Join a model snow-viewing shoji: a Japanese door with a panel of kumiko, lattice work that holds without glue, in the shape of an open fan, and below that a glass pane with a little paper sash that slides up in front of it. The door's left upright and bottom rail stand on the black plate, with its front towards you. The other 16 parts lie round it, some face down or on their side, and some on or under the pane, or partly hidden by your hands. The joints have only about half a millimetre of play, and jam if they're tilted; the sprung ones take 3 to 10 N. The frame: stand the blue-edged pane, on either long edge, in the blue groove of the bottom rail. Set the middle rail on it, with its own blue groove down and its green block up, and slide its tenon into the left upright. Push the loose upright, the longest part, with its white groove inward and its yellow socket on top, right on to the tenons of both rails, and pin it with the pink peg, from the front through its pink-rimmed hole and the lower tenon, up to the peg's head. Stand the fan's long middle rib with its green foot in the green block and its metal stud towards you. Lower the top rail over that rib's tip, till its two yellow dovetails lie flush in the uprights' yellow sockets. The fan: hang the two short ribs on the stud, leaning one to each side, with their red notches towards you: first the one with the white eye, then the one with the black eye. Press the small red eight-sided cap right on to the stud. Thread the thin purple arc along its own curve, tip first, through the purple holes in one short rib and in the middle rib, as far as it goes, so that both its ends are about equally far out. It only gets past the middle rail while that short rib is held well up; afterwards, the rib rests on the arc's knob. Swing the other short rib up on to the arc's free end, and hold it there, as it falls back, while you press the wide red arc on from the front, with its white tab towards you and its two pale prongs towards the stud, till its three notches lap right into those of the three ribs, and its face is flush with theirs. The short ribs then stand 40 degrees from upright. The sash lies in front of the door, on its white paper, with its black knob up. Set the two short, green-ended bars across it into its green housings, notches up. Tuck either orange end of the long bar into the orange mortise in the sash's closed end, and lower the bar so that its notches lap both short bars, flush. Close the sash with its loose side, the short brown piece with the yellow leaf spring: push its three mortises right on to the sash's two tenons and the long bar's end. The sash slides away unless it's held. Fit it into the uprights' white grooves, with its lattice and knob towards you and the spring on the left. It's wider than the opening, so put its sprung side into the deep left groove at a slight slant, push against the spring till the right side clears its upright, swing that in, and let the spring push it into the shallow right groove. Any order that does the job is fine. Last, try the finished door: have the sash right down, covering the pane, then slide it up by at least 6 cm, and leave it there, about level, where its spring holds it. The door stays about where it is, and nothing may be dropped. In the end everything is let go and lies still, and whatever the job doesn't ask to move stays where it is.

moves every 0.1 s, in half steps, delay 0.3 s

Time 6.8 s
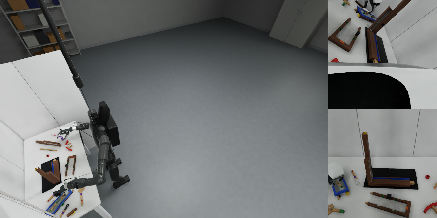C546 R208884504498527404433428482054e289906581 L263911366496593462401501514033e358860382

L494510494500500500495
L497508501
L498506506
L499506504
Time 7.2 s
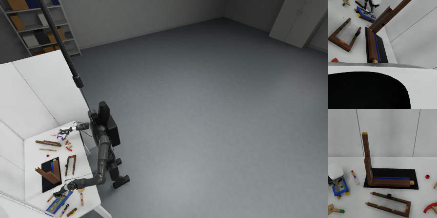C546 R208884504498527404433428482054e289906581 L263911363496592462401500511022e357860382

L499506504
L501504503500502500481
L501504503500502500481
hold
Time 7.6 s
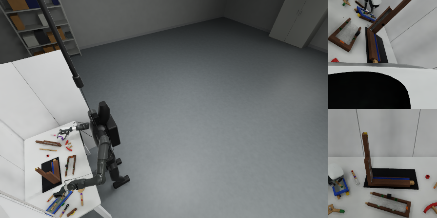C546 R208884504498527404433428482054e289906581 L262912363496592462401500512022e357860382

hold
hold
hold
hold
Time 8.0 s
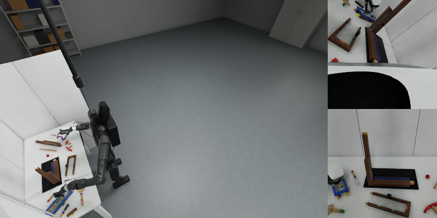C546 R208884504498527404433428482054e289906581 L262912363495592462401500513000e356859382

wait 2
L498476492498500499519
L496454481499500497519
L494460484500498500513
L495470482498498503505
L501490491
L502496494
L502498497
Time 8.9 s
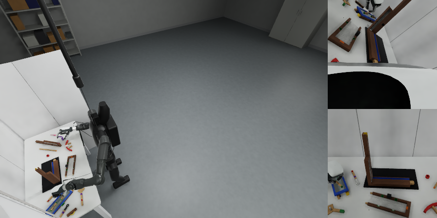C546 R208884504498527404433428482054e289906581 L261906362495592462401500514012e356858381

L504498498
hold
hold
hold
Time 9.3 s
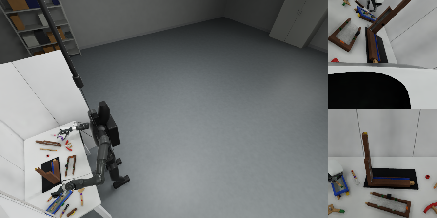C546 R208884504498527404433428482054e289906581 L261906362495592462401500513012e356857381

hold
L496516499
L496528499
L496534499
L496534507
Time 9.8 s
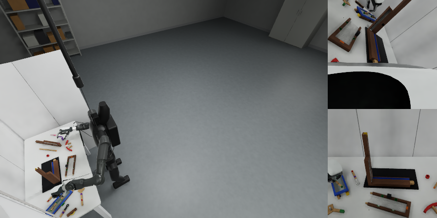C546 R208884504498527404433428482054e289906581 L261907361495592462401500513013e356857381

L495524504
L494518501e491496499
L494516498e491494499
L497510498
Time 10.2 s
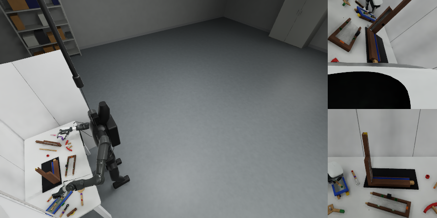C546 R208884504498527404433428482054e289906581 L261912361496592462401501513013e355859382

L493506496
L492508494
L493510496
L496506499
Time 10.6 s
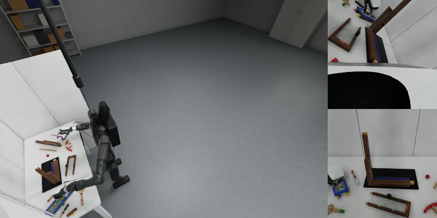C546 R208884504498527404433428482054e289906581 L261915361497593462401502513013e354859382

L497506501
L499506502
L498504503
L498504503499502502484
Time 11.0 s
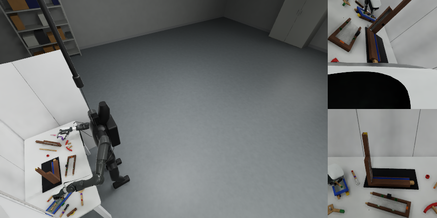C546 R208884504498527404433428482054e289906581 L261915360496592462401501513013e353859382

L496504502499502502484
L499502502500500500495e497492498
L500502500500500500495e498492496
L501500498500500500495
hold
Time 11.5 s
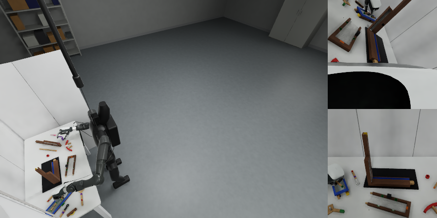C546 R208884504498527404433428482054e289906581 L260915360495592462401500513008e353859382

hold
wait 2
L501486503
L501468503
L492438516498506503495
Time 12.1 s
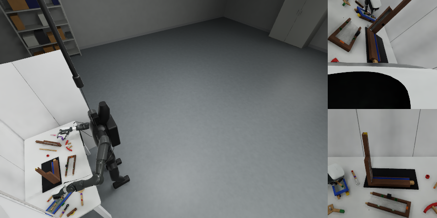C546 R208884504498527404433428482054e289906581 L260915360495592462401500513008e353858382

L483414525497510508495
L471406553497518515495
L470414574495526518495
L480434580495526514495
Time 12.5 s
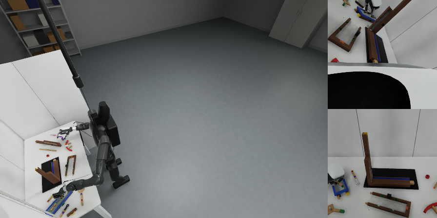C546 R208884504498527404433428482054e289906581 L259909364493593463401499516008e354856381

L490448573496524509495
L491452567496522509495
L497458565497522508495
L501460570497524508495e504474493
